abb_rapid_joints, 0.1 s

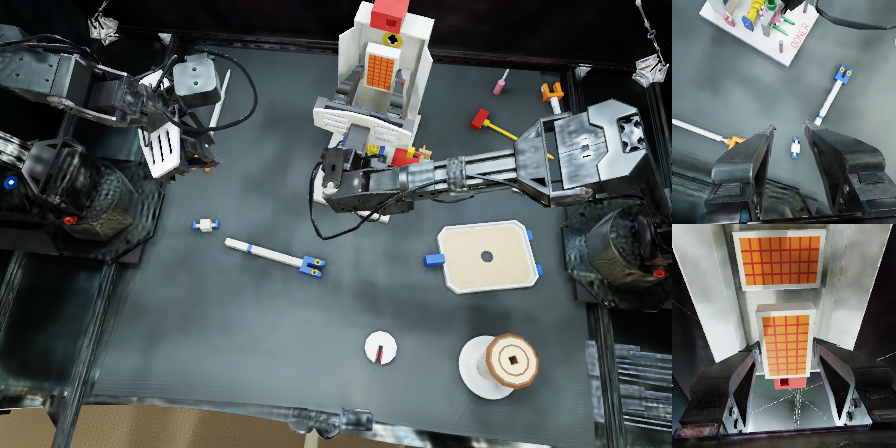R joints 2 39 -14 -84 103 -64, 193 -9 221, 98 -21 1, 21 98 -2, 50. L joints -4 -42 44 15 59 -29, 32 229 209, 18 -50 -85, -94 -35 0, 27. Camera -305 21 802, 38 2 -93, 9 -100 1
T_ROB_R: MoveAbsJ [1.6,38.8,-13.9,-83.8,103.3,-64.2], vmax, fine, tool0;
T_ROB_R: g_MoveTo 49.8;
T_ROB_L: MoveAbsJ [-3.6,-42.3,44.1,14.8,59.3,-29.0], vmax, fine, tool0;
T_ROB_L: g_MoveTo 27.0;

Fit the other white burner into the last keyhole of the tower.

T_ROB_R: MoveAbsJ [1.1,37.8,-13.6,-84.3,103.1,-63.9], vmax, fine, tool0;
T_ROB_R: g_MoveTo 8.2;
T_ROB_L: g_MoveTo 28.1;
